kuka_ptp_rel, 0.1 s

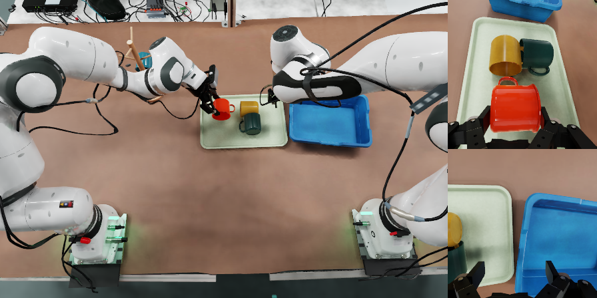R joints 45 15 -5 -119 -6 124 44, 421 -206 133, -6 -21 -98, 1 -98 21, 89. L joints 1 35 -41 -117 -23 150 78, 446 68 86, -21 -53 -82, -98 8 20, 71. Camera -116 36 1043, 37 1 -93, -2 -100 -2

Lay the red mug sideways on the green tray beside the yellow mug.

R: PTP_REL {A1 0.11, A2 -0.01, A3 -0.13, A4 -0.05, A5 -0.04, A6 -0.07, A7 0.77}
L: PTP_REL {A1 -0.03, A2 -0.08, A3 0.02, A4 -0.03, A5 -0.10, A6 -0.03, A7 0.04}
L: GRIP(31.3)
